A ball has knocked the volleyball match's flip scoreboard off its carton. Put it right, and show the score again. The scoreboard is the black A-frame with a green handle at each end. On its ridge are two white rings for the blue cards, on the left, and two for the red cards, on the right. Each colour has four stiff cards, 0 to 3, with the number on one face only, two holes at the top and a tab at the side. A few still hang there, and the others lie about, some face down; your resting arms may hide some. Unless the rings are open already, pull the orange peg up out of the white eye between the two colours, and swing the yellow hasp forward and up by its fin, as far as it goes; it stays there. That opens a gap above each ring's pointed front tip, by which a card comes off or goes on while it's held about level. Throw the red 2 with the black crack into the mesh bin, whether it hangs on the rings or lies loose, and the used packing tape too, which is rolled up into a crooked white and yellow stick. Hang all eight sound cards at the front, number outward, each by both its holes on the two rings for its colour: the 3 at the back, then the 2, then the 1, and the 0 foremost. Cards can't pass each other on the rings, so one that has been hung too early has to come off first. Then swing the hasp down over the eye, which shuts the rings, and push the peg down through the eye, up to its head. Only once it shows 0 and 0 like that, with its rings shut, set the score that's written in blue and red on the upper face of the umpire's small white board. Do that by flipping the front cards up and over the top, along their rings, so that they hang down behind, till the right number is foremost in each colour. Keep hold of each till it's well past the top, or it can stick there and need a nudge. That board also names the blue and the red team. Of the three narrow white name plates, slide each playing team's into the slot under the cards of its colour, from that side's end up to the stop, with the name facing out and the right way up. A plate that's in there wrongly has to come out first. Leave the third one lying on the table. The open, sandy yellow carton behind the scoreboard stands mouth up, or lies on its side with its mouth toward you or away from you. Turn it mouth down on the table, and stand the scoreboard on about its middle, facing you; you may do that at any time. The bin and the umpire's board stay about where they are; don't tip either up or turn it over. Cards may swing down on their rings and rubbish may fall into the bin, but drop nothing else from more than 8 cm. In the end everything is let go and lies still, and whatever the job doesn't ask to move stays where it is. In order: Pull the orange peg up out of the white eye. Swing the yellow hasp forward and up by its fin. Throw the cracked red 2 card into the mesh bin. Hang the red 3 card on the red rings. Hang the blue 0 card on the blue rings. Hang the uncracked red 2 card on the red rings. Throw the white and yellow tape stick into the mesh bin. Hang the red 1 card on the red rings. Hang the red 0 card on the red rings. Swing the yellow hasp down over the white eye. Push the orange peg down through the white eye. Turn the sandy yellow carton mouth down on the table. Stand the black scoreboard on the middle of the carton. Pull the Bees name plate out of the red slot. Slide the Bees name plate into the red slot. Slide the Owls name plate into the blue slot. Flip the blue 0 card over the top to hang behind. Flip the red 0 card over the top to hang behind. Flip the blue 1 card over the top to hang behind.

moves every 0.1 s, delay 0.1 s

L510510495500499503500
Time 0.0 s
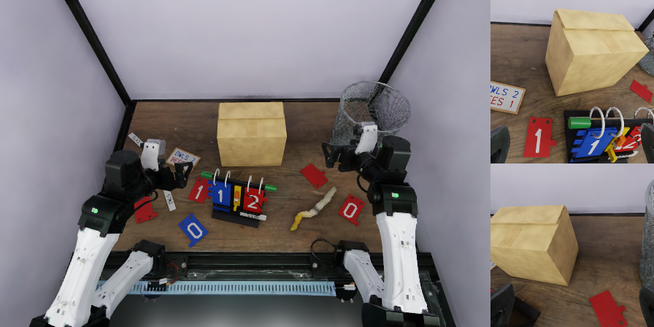C559 R565663364470541586595521523094 L449668352544549575589469467093

L521519491501498505500
L520517491501498505500
L515514495504493504500
L511510501506488504500
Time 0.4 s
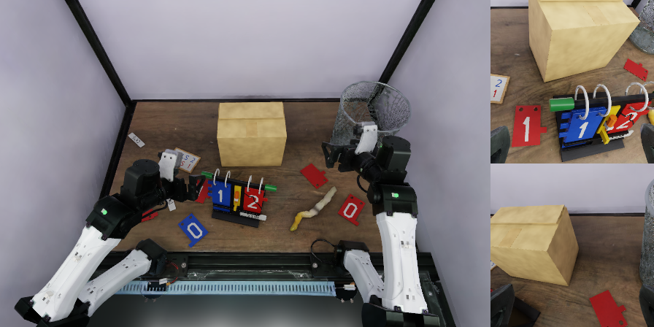C559 R565663364470541586595521523094 L457676346547554570588474461093

L519517497506489505500
L515511499506490503500
L513511504506486502500
L514512504506485502500
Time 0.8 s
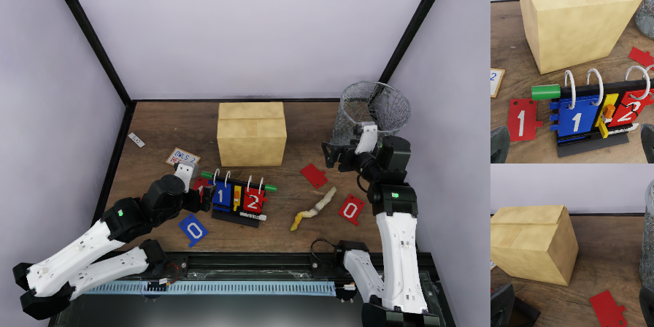C559 R565663364470541586595521523094 L465683342540557572591483463093

L523517498506488503500
L519514499505490502500
L517513500506488502484
L519513499507488501484
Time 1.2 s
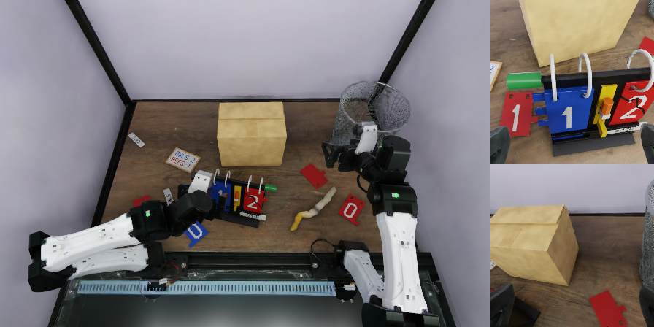C559 R565663364470541586595521523094 L472691339534559573593491465091

L525516495507490502489
L520512496506492501500
L517513502505491500472
L514508505506492498472
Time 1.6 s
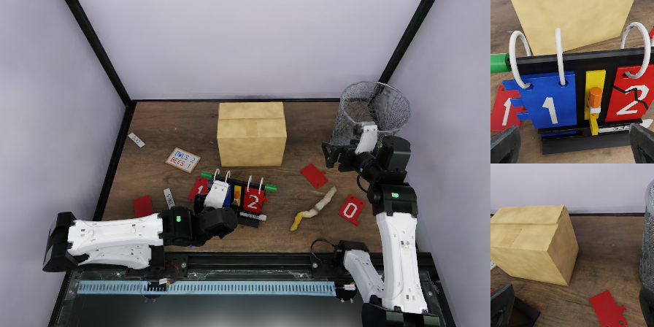C559 R565663364470541586595521523094 L480700336525560576595500469067

L516507505506493498483
L516508503505494499500
L513504503505495499500
L510499506505496497481
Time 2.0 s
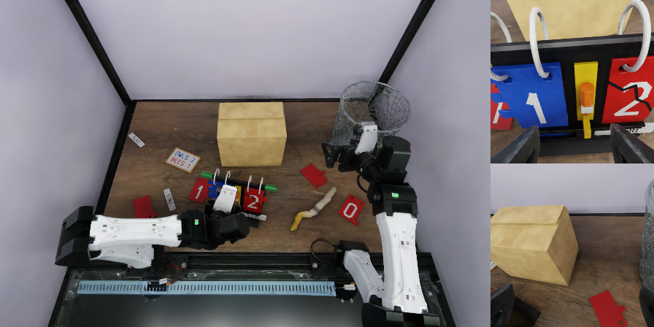C559 R565663364470541586595521523094 L484706336520560577596503472050

L508495509505496496481
L507494511505497496488
L506496511505497498500
L504498512505497499500
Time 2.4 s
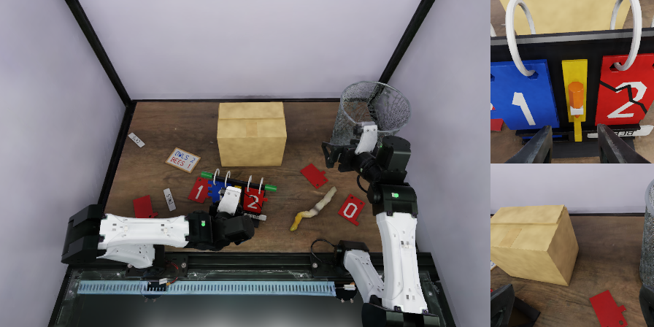C559 R565663364470541586595521523094 L487707337522559578596501473031

L502500512504497500500
L501500512504497500500
L500499510504498501500
L499498507504498501500
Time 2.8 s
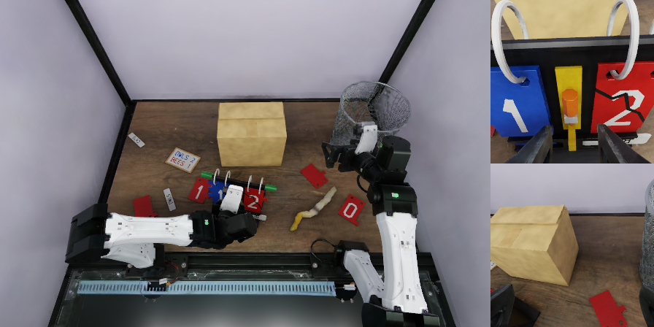C559 R565663364470541586595521523094 L489708338521559578597500474031

L498498506504498501500
L497497506503498501500
L496497506503498501500
L496497505503498502500
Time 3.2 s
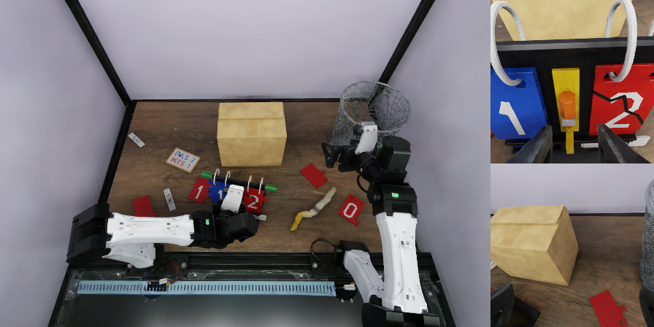C559 R565663364470541586595521523094 L489708339522558578596500474031

L496498505503498502500
L497498504503499501500
L498499503
L498499502
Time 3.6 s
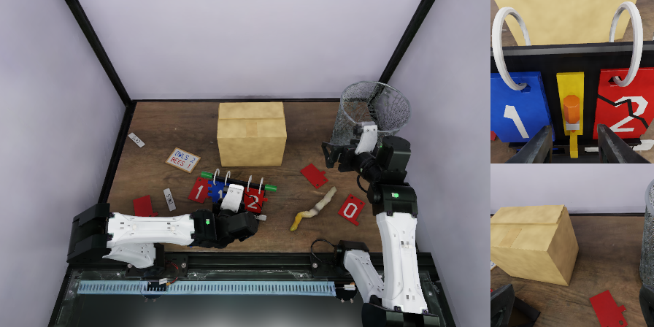C559 R565663364470541586595521523094 L488708340520557580597502475031

hold
hold
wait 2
L501501502
L501503504500500498500
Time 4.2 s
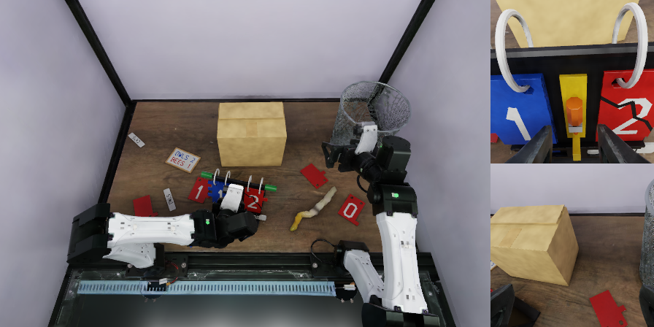C559 R565663364470541586595521523094 L488708340520556581597502475031

L502504506
L503505506500500497500
L505504505
L506504505
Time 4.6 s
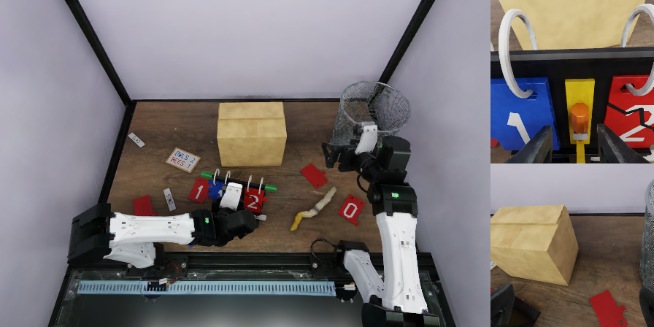C559 R565663364470541586595521523094 L488709342519555581597501476031

L506506505
L506507505
L506509504
L507510503497502501500
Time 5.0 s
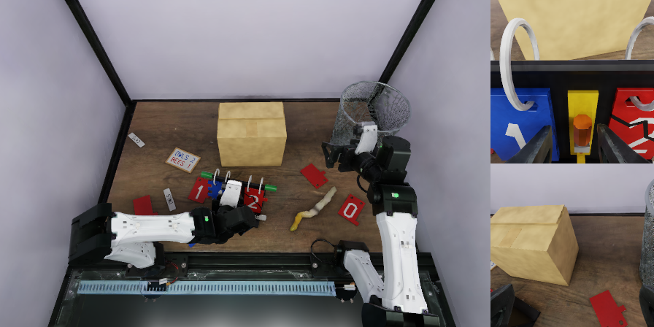C559 R565663364470541586595521523094 L488709345519553583598500478031

L508510502497503500500
L507509500497503500500
L507507499497503500500
L506506498497503500500
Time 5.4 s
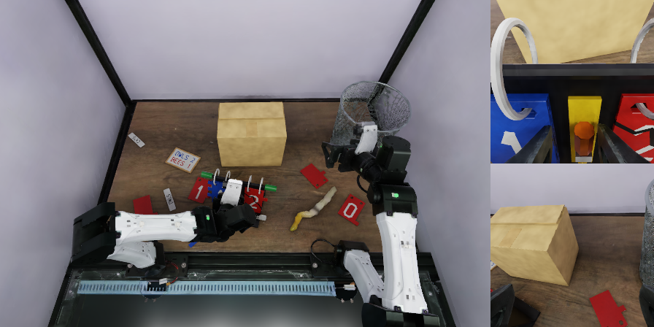C559 R565663364470541586595521523094 L488710346518553583598501478031

L506506497497503499500
L506506497497502499500
L506506497497502499500
L506506498497502499500
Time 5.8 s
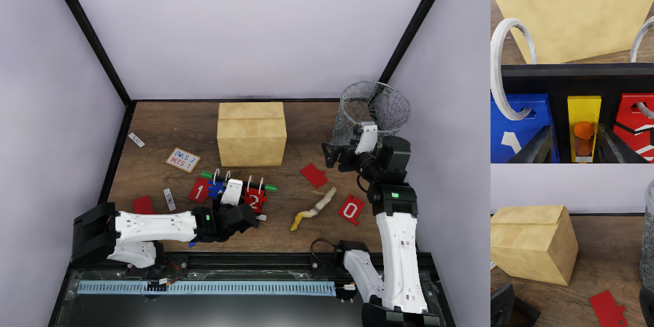C559 R565663364470541586595521523094 L488710346518553583597501477031

L506506498497502499500
L505505498497502499500
L503503498
hold
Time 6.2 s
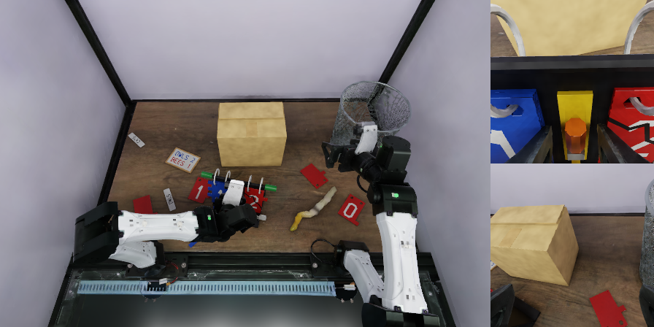C559 R565663364470541586595521523094 L490712346521555581597500475031

hold
L498498500
L498498500
L498498500
L499498500
L498498500
L499498500
L499498501
L499498500
L499498500
L499498501
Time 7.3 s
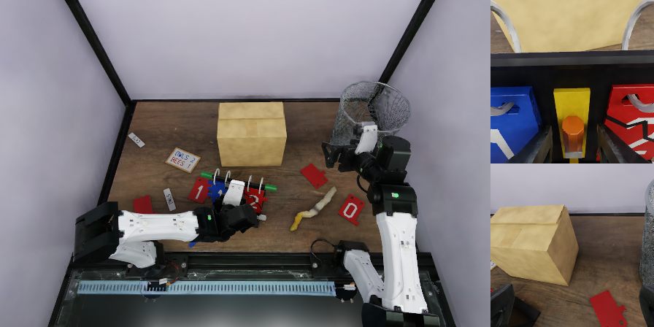C559 R565663364470541586595521523094 L490712346521556580597500475031

L499498501
L500497501
L500498501
L500498501
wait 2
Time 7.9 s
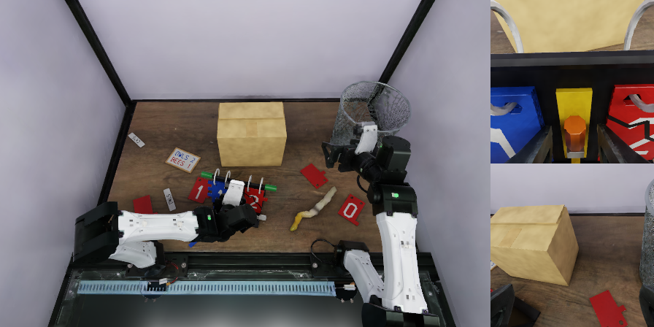C559 R565663364470541586595521523094 L490712346520556581597500475031

L500499500500500500469
L500499500500500500469
L500499500500500500484
L501499500500500500488
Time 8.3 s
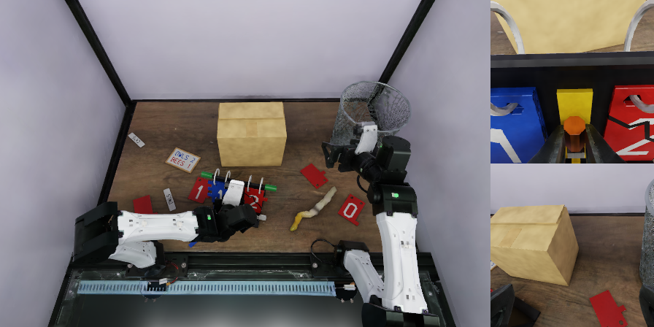C559 R565663364470541586595521523094 L489712346520556581597500475013

L501499500500500500488
L501499500500500500488
L501496501
L501493502
L501488504
L501484506
L502482507
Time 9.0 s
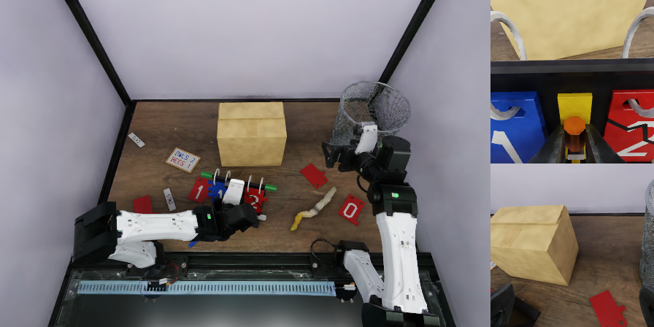C559 R565663364470541586595521523094 L490710346520555581597500476013

L502482506
L502486505
L501489504
L501494502
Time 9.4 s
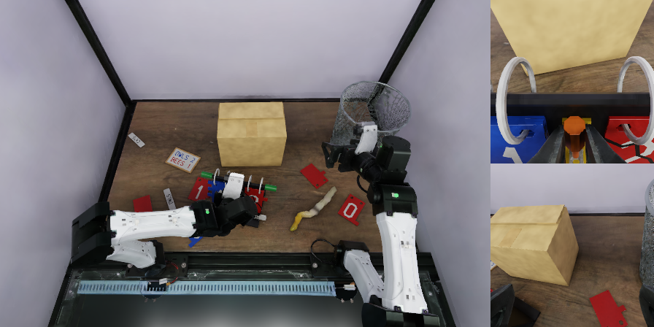C559 R565663364470541586595521523094 L490704349519554582597500477013

L502497500
L503500499
L504500499
L504500499
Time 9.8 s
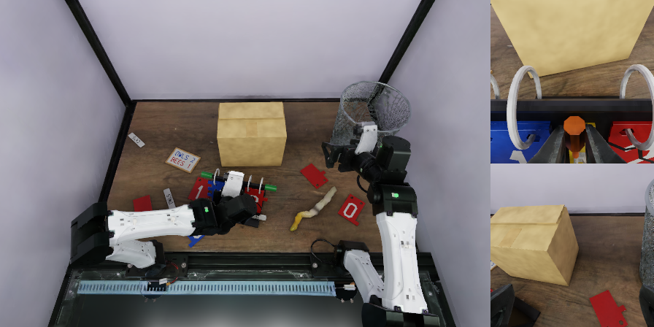C559 R565663364470541586595521523094 L489703349519554582597501477013

L504500499
L504500499
L504500499
L503500500
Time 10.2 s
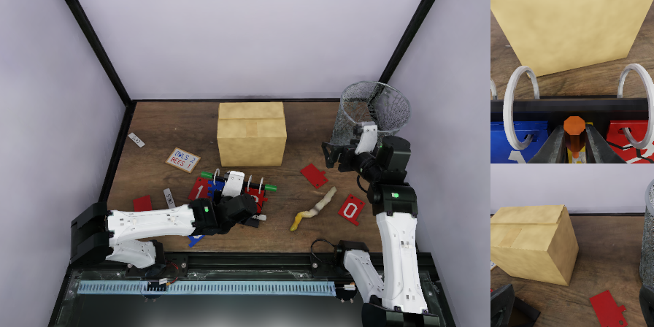C559 R565663364470541586595521523094 L490703349520555581597501476013

hold
hold
hold
hold
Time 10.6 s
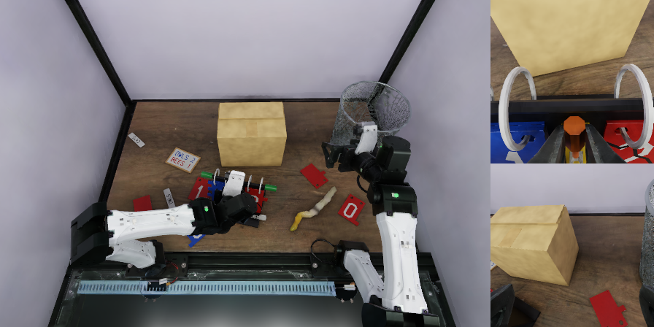C559 R565663364470541586595521523094 L490703349520556581597500475013

L497497494
L493494487499499500490
L481497481494500501490
L471501477490499502490
L461511479485500504490
L456522481481500506490
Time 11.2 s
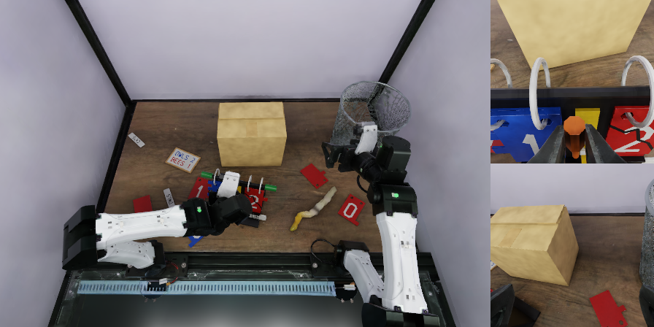C559 R565663364470541586595521523094 L486700345521559578597499475013

L457529484481500508490
L453537485479500510490
L453540482478502511490
L457538482479503510490
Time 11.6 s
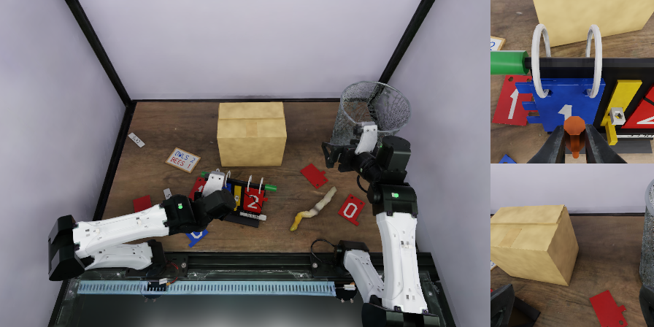C559 R565663364470541586595521523094 L472704342518572567597496477013

L457537481479504510490
L458537480478505510490
L460536480478505510490
L459536479477505509490
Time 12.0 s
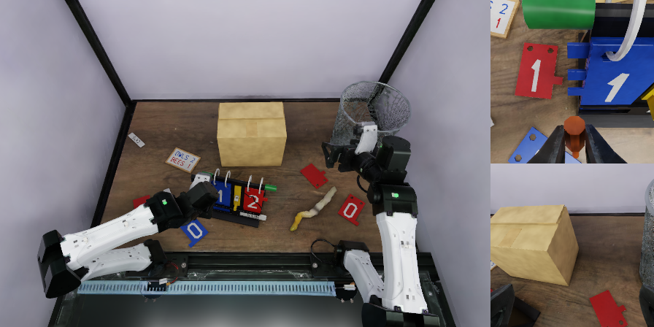C559 R565663364470541586595521523094 L462710341515582556598497479013

L459536477476506509490
L462534478478506508490
L462534476477507508490
L462534475476508507490
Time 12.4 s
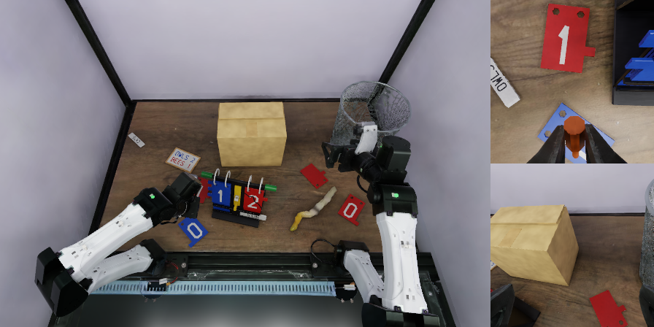C559 R565663364470541586595521523094 L448717339509592539598499480013

L464532476477508506490
L464533474476509506490
L465534473475510506490
L467532474476509505490
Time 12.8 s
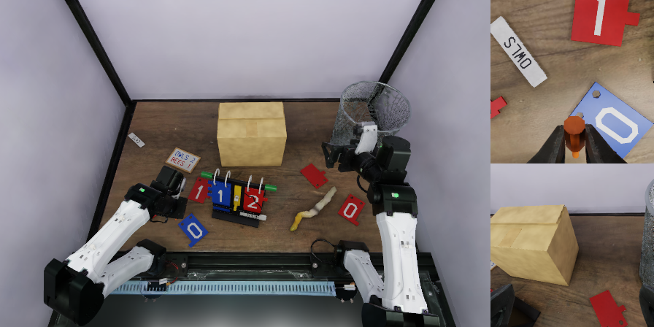C559 R565663364470541586595521523094 L435723337504597524598501480013

L468532474476509504490
L473530475478509503490
L477527476480508502490
L486521479485507501490
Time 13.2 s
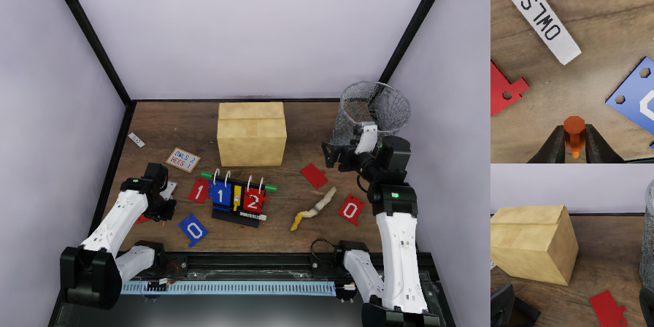C559 R565663364470541586595521523094 L426729334499600508598503478013

L492521481488506500490
L495522483490505500490
L495523484490503500490
L495521486491502500490
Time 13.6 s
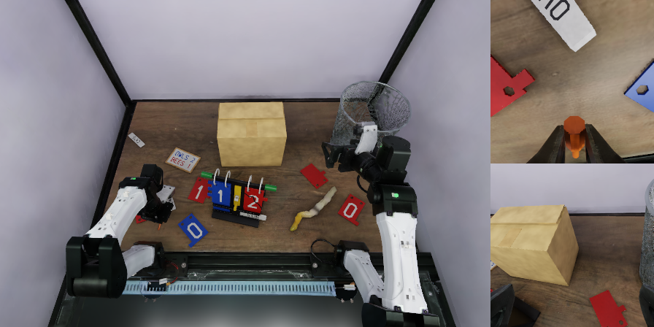C559 R565663364470541586595521523094 L422734332498600499596501474013

L497517488493502500490
L499516488494501499490
L500517488495501499490
L501519487494501499490
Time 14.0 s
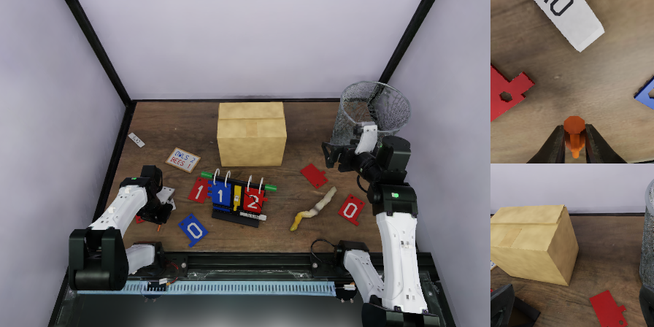C559 R565663364470541586595521523094 L421736332498600498596501473013

L501519487494501499490
L502516487494500499490
L502512488495500500490
L502510487495500500490
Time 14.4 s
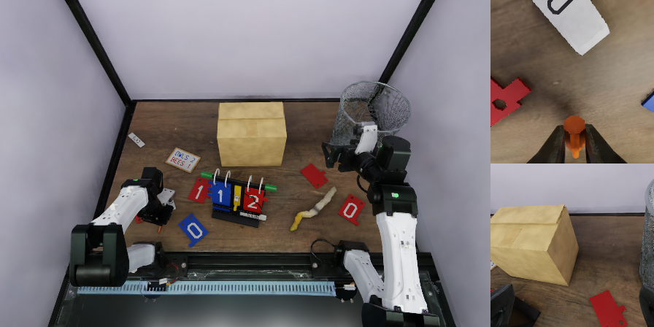C559 R565663364470541586595521523094 L421739332498600497596501472013

L502509487495500500490
L501509486494500499490
L501509485494499499490
L501508487495500499490
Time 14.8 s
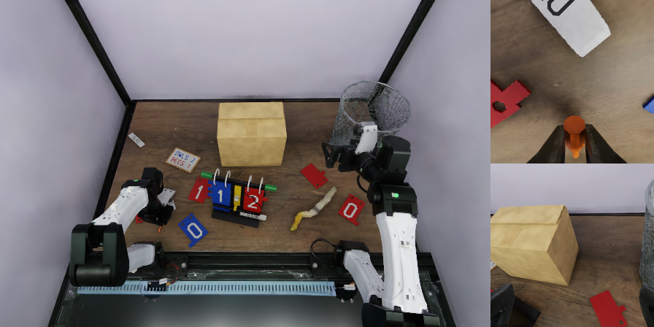C559 R565663364470541586595521523094 L421740331498600496596501472013

L501505491496500500490
L501501496
L501500498
hold
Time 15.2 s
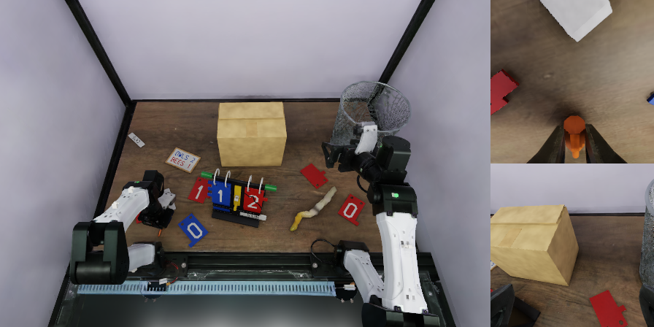C559 R565663364470541586595521523094 L421741329498600493596500472013

hold
L500499499500500500519
L500499499500500500519
L500499499500500500517
hold
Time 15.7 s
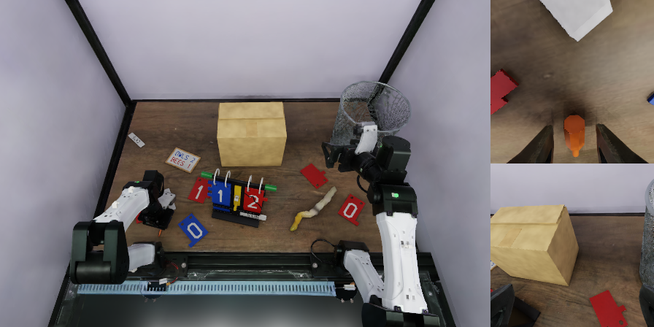C559 R565663364470541586595521523094 L421741329498600493596500472030

hold
hold
hold
hold
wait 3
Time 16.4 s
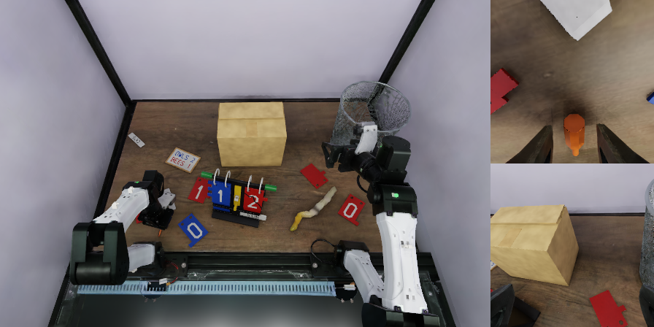C559 R565663364470541586595521523094 L421741329498600493596500472030

L500494500
L500489500
L505479501502500499500
L509471504505500499500
L522469505511499497500
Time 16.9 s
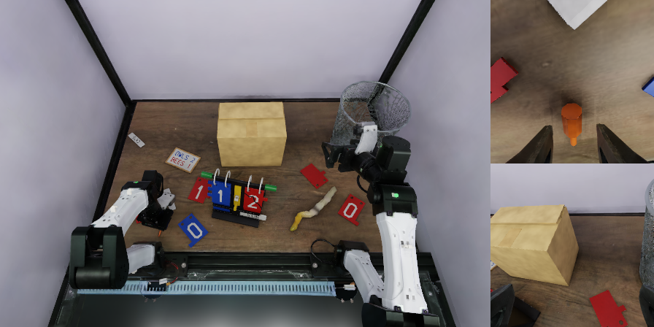C559 R565663364470541586595521523094 L421738328498600493596500472030

L533472502516499496500
L542479500519498494500
L545484500520496493500
L533493499513493494500
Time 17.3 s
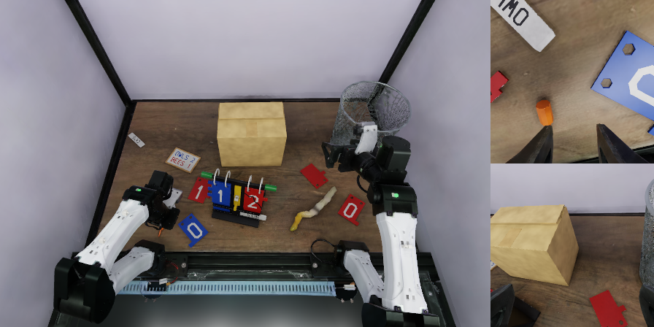C559 R565663364470541586595521523094 L432729329502599513594502467030

L531496500513491494500
L532494505517489495500
L529494508517491496500
L533490511521490494500
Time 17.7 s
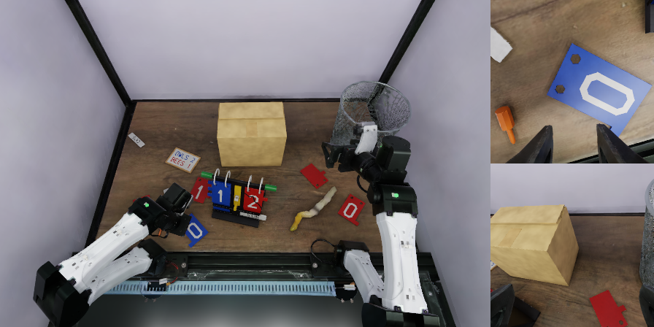C559 R565664364470541586595521523094 L445727325509596526593501463030

L534488515523487492500
L530490514521490493500
L535489515523490492500
L537488517524488492500
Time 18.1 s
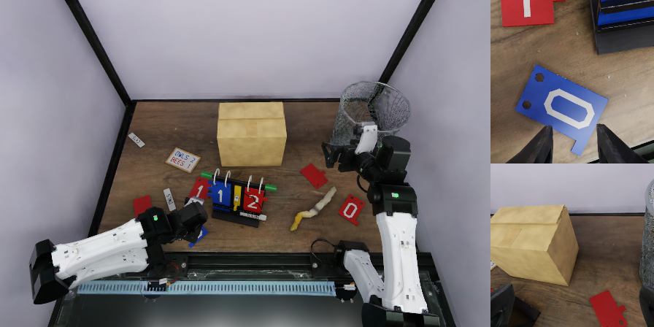C559 R565664364470541586595521523094 L453725325513591540594502465030

L533489515522490493500
L539485515524491491500
L543479517526491487500
L540478515524492487500
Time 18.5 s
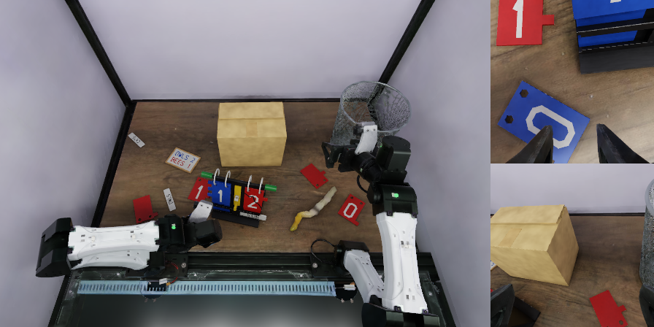C559 R565664364470541586595521523094 L462725325512582556595507470030

L547474513525494486500
L547473514526493486500
L544473512524495486500
L541477514522496486500
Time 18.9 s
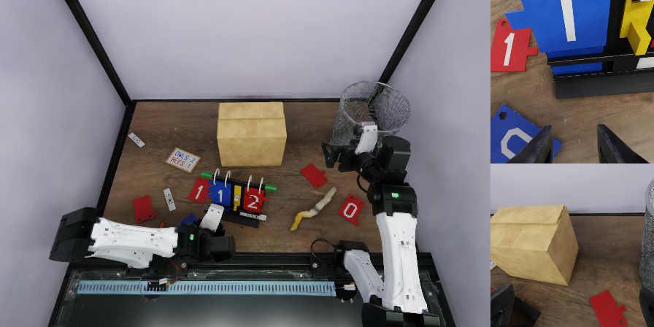C559 R565664364470541586595521523094 L471723326514571569595509472030

L535480516519496487500
L534482516518496488500
L531483514515497490500
L526485513513498491500
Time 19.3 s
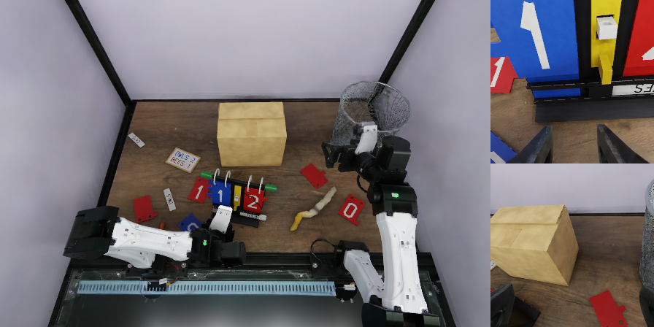C559 R565664364470541586595521523094 L479722329516560579597507475030

L522486513510499491500
L518488514509499493500
L515491515508499495500
L512494516508499497500
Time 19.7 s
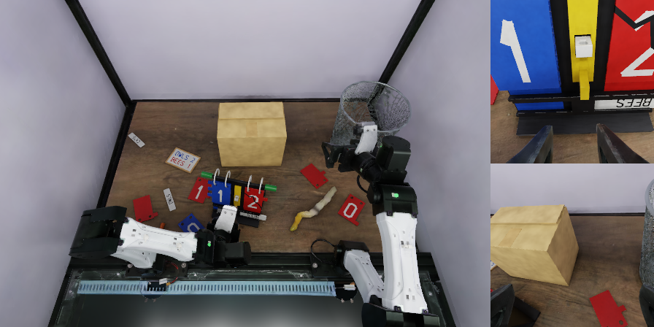C559 R565664364470541586595521523094 L484721330520556580597502475030

L510496516507499498500
L507496514507499499500
L504497511507498500500
L502497509506498500500
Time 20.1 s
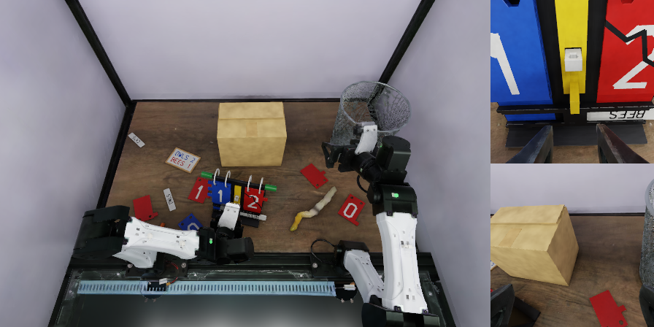C559 R565664364470541586595521523094 L486720332521554581597501474030

L501496508506498500500
L501495508506498500500
L500495508506498500500
L500496507505498500500
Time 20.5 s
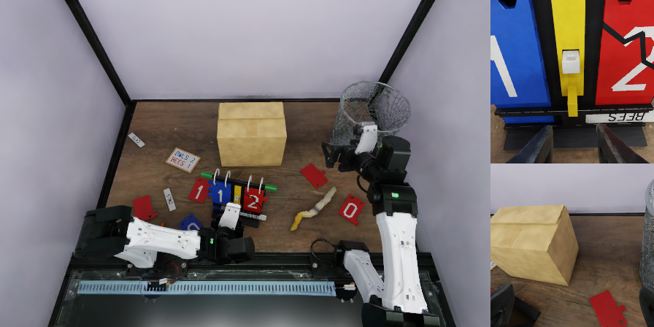C559 R565664364470541586595521523094 L487720333521553583597501475030

L499497505503499500500
L499499503
hold
hold
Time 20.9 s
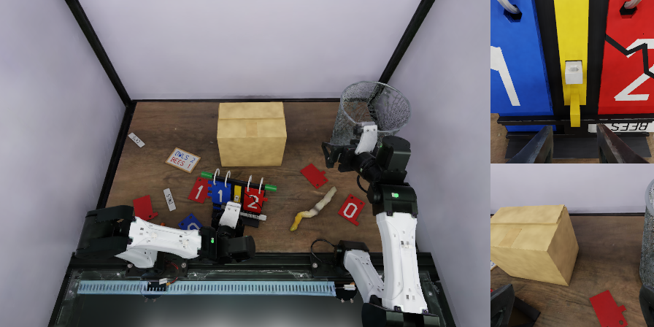C559 R565664364470541586595521523094 L486720334520550584597502476030

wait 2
L501502502
L501504504
L502506507499500498500
L504508507
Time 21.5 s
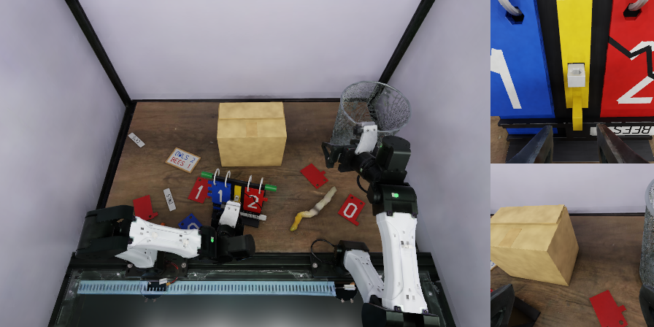C559 R565664364470541586595521523094 L486720335519549585597502477030

L505508506
L507507504498503498500
L507507503498503498500
L507507502498503499500
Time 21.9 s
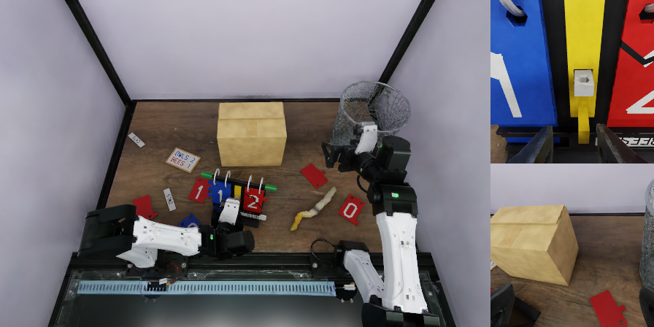C559 R565664364470541586595521523094 L486721338519548586597502478030

L508507503497503499500
L508508503497503499500
L507508502496503499500
L507508501496503499500
